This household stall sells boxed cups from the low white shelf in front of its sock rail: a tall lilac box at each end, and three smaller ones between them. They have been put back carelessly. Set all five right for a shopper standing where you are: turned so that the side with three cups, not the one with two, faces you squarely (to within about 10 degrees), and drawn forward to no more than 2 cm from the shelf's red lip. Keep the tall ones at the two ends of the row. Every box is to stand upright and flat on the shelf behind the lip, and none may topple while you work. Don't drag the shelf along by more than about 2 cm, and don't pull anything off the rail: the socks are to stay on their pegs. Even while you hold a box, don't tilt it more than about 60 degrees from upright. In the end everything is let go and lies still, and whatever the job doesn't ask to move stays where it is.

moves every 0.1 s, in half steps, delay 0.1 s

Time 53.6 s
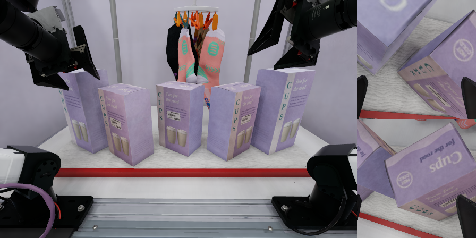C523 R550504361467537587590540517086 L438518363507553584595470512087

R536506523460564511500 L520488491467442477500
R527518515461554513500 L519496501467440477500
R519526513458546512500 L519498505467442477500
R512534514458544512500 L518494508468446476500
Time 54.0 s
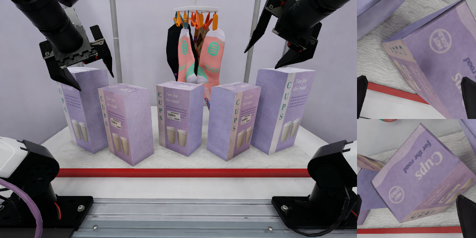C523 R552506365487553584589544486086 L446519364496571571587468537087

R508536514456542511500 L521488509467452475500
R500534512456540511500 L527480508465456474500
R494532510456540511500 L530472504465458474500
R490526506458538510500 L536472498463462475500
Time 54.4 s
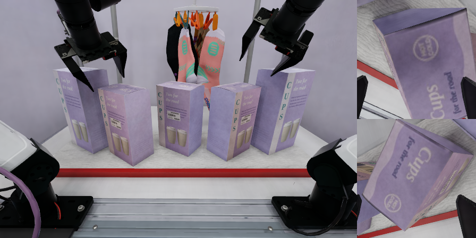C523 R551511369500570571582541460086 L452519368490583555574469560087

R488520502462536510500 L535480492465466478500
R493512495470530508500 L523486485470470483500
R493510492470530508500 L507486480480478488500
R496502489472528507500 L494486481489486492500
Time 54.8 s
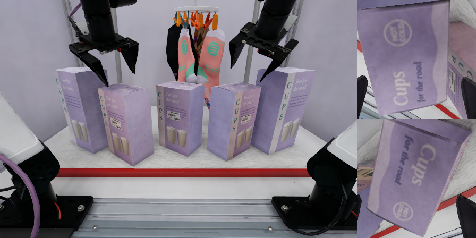C523 R547516372507582557574534442086 L459518370492591540563474573087

R493500492473526506500 L486484483495490496500
R497504490479520503500 L486484487499492498500
R502508487478520501500 L487482489
R503506489478520501500 L488482491
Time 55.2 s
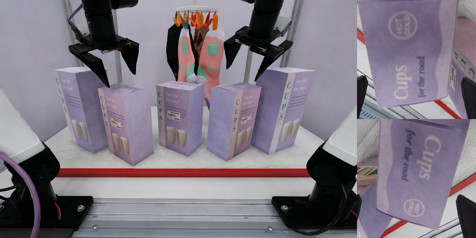C523 R545516373509588547567529432086 L458519368492592537560475576087

R501506493476522502500 L489484492
R499510494476522502500 L491490496
R505508488481516499500 L492494498
R507502484488510500500 L493494499
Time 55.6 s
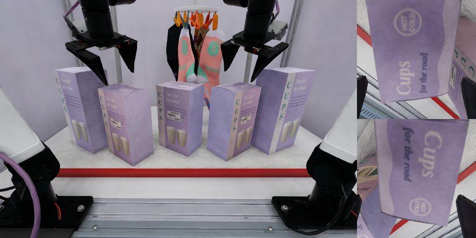C523 R543518374511592537561523424086 L458517367491593537559475577087

R512496484493506499500 L496496500
R513494486495506498500 L497496502
R512494489496504497500
R512494489 L500500504
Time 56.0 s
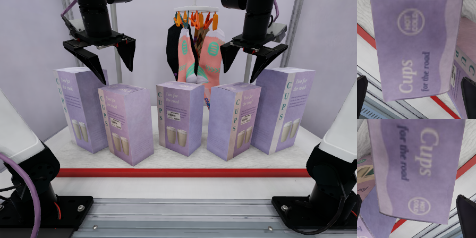C523 R543518373511593535559522423086 L457516367492592537559474577087

R508496491 L500502504
R508498493 L500502504
R505498497
hold
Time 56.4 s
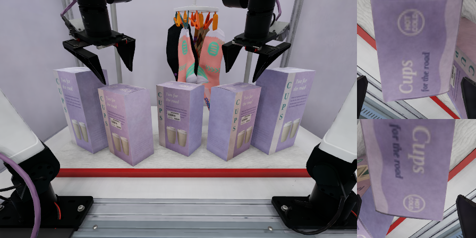C523 R544518372512593534559520422086 L457516367491592538559474577087

hold
hold
hold
hold
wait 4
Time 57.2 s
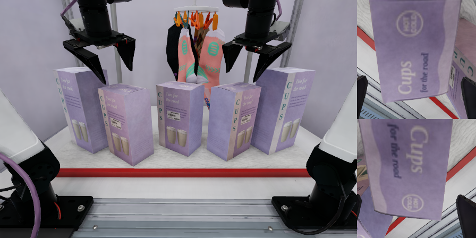C523 R544518371513593533559520422086 L457516368492592538559474577087

hold
R499510503499498498500 L503514498494506506500
R497520504498496497500 L505526497487512510500
R497528504 L506534499487512510500
R497538504 L505536497491510508500
R497536502 L502534495493508504500
R497528502 L501532493495506503500
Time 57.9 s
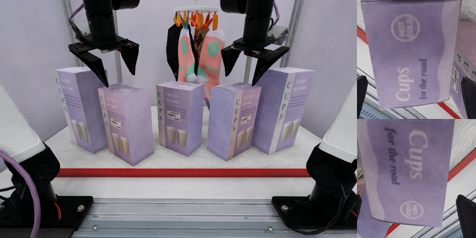C523 R544522372514594532559518421086 L458520369489593535562479576087

R496518505 L502524495497506502500
R494512506 L504520495
R492512509 L506516499496504500500
R490512510499496498500 L508516502495504503500
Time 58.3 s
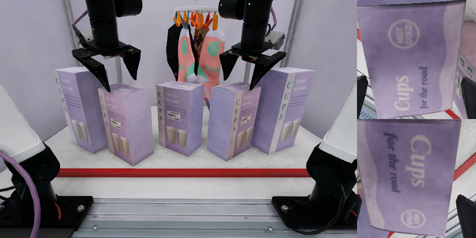C523 R543523373513594533559519421086 L459523370489593535562479576087

R490514510495496496500 L511514503493504504500
R489516513492496493500 L512516505490504506500
R489516513491496492500 L513512507490504506500
R487512514492496493500 L513506507491504505500
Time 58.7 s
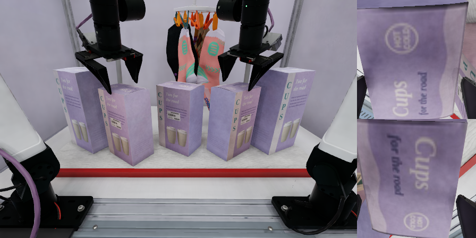C523 R543525374515594530560515421086 L459525370486594531563485576087

R492510509492496493500 L511502503493504504500
R492510507491498492500 L509502500491504505500
R493510504491498492500 L506502499490504506500
R495514503488496491500 L505504497491504508500
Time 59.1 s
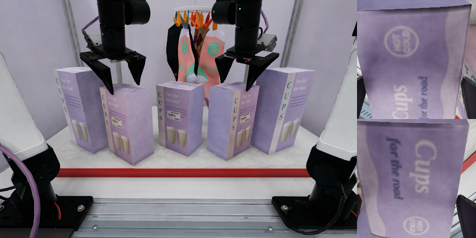C523 R542526375518595526560510421086 L460526372483595528563489577087

R498516501491498492500 L503508494491504508500
R498516501491498492500 L502510492491504505500
R499522498491498492500 L501514493491502505500
R500526500491498492500 L501518493491502505500
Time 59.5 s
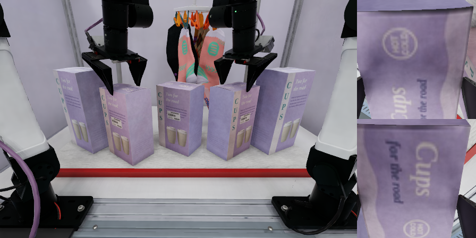C523 R543527375522595521560504420086 L460527371480595524564494577087

R498522501493498492500 L503518494493502504500
R497524502494498494500 L503522494493502504500
R497526502495498496500 L502526492493502504500
R498530501495498496500 L501530493492502507500
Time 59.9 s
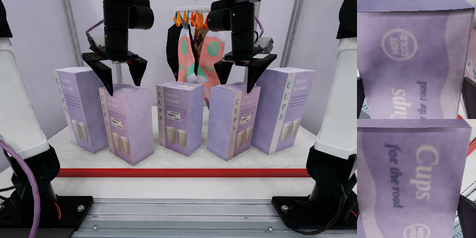C523 R543528374523595519560501420086 L459528371479595522564496577087

R498534501495498496500 L501534493492502507500
R497534502 L502536495492502507500
R497526502 L503532496493502504500
R497520502 L503526496493502504500
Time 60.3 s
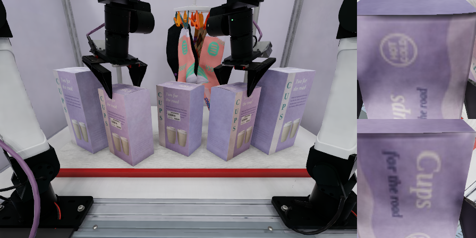C523 R543531374525595517560498420086 L459530370478595520564499577087

R497514502 L503518496
R497512502 L504514495
R496510500 L503514494
R496510500 L503514494
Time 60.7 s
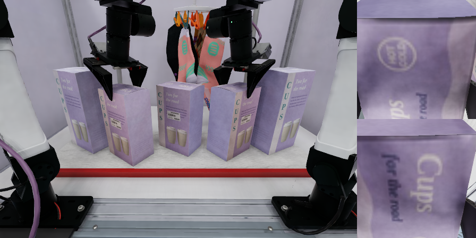C523 R543532374525595517560498420086 L459531370477595520564499577087

R497510502 L503514496
R497506502 L503510496
R497504502 L503508496
R497500502 L501504497
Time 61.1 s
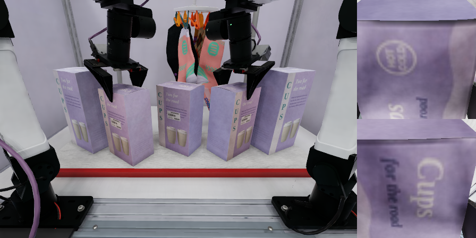C523 R543533374526595517560498420086 L459532370477595519564500577087

R496500500 L501502497
R496498500
hold
hold
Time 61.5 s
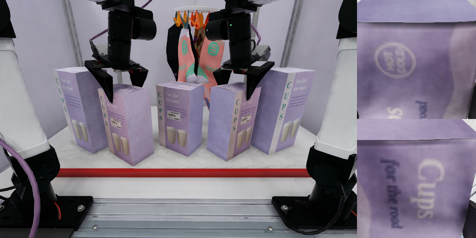C523 R543533374525595517561498421086 L459533370476595518564501577087

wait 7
R499498498498500501483 L501498497502500499483
R499498498498500501483 L502498499502500499483
R499498498498500501486 L502498499502500499485
R501498497498500501488 L502498499502500499488
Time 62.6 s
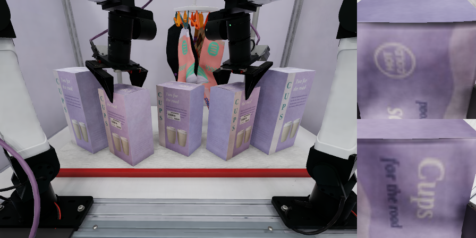C523 R542533375525595519561500421081 L459533370476595518564501577082

R504498495497500499489 L501498497500500500489
R504498495497500499490 L501498497500500500489
R503498496497500499490 L501498497500500500490
R503498496 L502500499
R503498496
R503490496500500500490 L501490502503498496490
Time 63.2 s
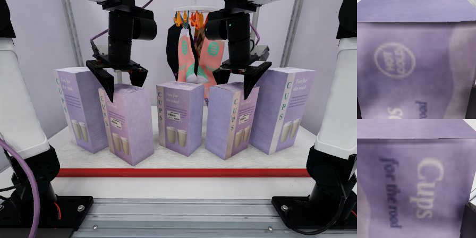C523 R542533375525595518561499421080 L459533370476595519565501576081

R503482498 L499482503
R504470500505500502490 L499472503509498495490
R505460502510500501490 L500460504512498493490
R503466501507484501490 L500458504509514495490
R503472496503470498490 L501456506506528494490
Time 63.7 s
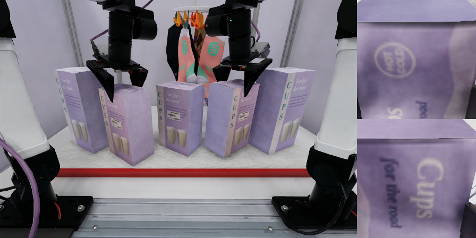C523 R542530375523595520561502421080 L460533370477595519565501576081

R502480492501456497490 L499460510507542496490
R501484490502446499490 L498464508507552496490
R498484492505442502490 L497468511509556495490
R494484494507440505490 L498468513510558494490
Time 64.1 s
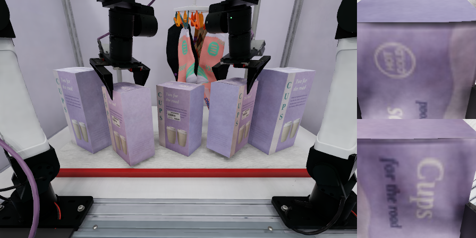C523 R542529374521596520577497436080 L461531370482596521580502560081

R494486497510440506490 L497470511510558494490
R492486498510440506490 L497474511510558497490
R490490499510438506490 L495480512510558497490
R487490501510438506490 L495482512508558498490
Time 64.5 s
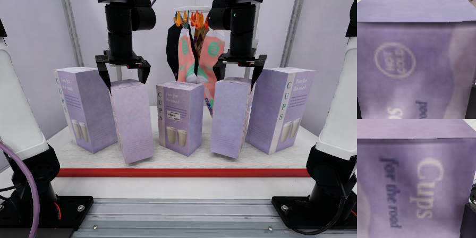C523 R542529372513596524591498459080 L462529370490596526593500536081

R487488501511438508490 L495482512509558495490
R485488502511438508490 L496480514510558494490
R485488502512438509490 L497480515512558493490
R483488503512438509490 L499478514512558493490
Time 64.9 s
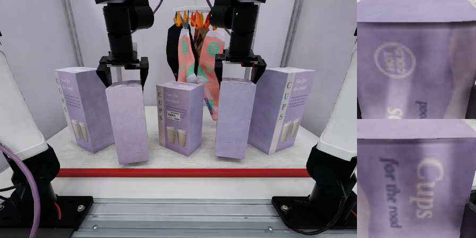C523 R541529371505596526599499485080 L463530369498597526600499510081

R483488503512440509490 L502478515512558493490
R484486504513440511490 L502478515513558490490
R484488504513440511490 L503480514513558490490
R483486503513440511490 L502478512513558490490
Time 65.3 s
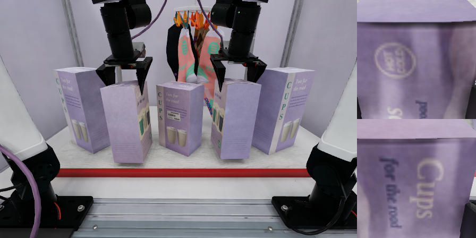C523 R540529370496597525599500513080 L463530369507597525599497483081

R483486503513440511490 L504476511513560490490
R484486504514440513490 L505476513513560490490
R484488504514440513490 L507478512515558489490
R484488504514440513490 L506478510515558489490
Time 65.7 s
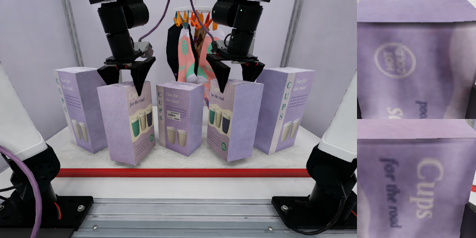C523 R539529368488597522592502540080 L464530368514597522590496457081

R483486503516440512490 L508478509515558489490
R483486503516440512490 L508476507515560489490
R482486501514440513490 L510478506515560489490
R483486498514440513490 L512478505515560489490
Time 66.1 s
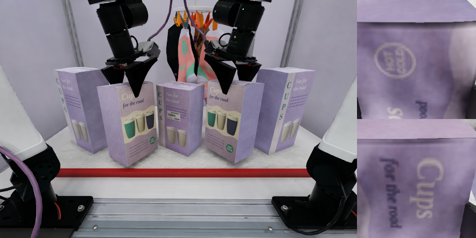C523 R539529367481596519577503564080 L465530367521596518575496434081

R484488495512440514490 L512478500512558489490
R484488493511440512490 L512478498512558489490
R484488488511440512490 L515478494510560490490
R485490486511440512490 L516478488510560490490
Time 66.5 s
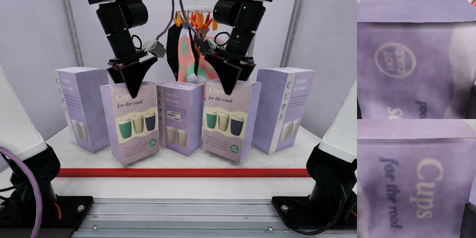C523 R538529367475596514557503582080 L466530367526596513556496417081

R486490480509440511490 L518478483508560491490
R485490477509438511490 L521478481508562489490
R483488470507438512490 L526478476508562489490
R481490467507436512490 L526478476507562487490
